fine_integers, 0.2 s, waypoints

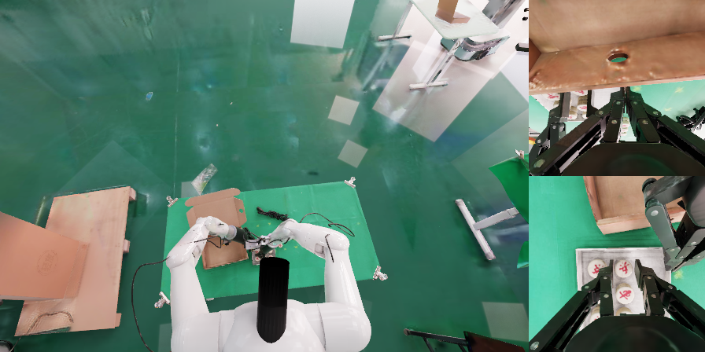R 346 47 25, 0 38 -93, 100 1 0, 30. L 410 56 25, 1 -45 -89, 100 2 0, 2. Camera 55 0 1442, 48 -2 -88, -7 -100 -2
34631,4654,2491,-19975,-20202,-3902,2959,40992,5620,2489,19412,19761,-4577,168

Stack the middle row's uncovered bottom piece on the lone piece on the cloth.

34566,4587,1960,-19973,-20221,-3869,2888,40958,5681,2463,19544,19725,-4655,0
